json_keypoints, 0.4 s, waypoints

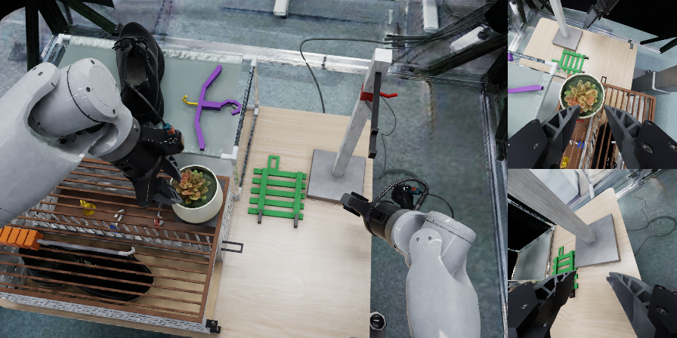R 460 -129 82, 55 41 -73, -11 -83 -54, 54. L 367 211 269, 1 -38 -93, -97 -24 9, 38. Camera 86 33 928, 45 7 -89, 15 -99 0
{"right": {"points": [394.0, -177.8, 169.7, 463.8, -98.4, 102.0, 456.1, -159.8, 62.1]}, "left": {"points": [365.4, 256.2, 380.0, 338.7, 203.9, 271.3, 394.7, 218.1, 266.2]}}

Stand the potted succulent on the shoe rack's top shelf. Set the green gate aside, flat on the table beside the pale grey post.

{"right": {"points": [402.1, -34.2, 161.6, 469.9, 1.4, 65.5, 470.6, -51.3, 61.0]}, "left": {"points": [362.3, 220.7, 383.9, 331.9, 189.7, 270.8, 364.4, 190.1, 266.7]}}
